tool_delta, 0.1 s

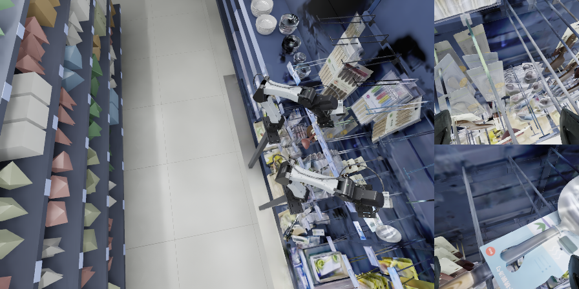R 715 990 99, 82 57 -10, -13 1 -99, 98. L 623 996 544, 79 61 -8, -12 2 -99, 84. Camera 1570, 0 93 37, 100 0 0

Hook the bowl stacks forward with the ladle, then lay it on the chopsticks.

R492539490485498511500 L507542494486499510493
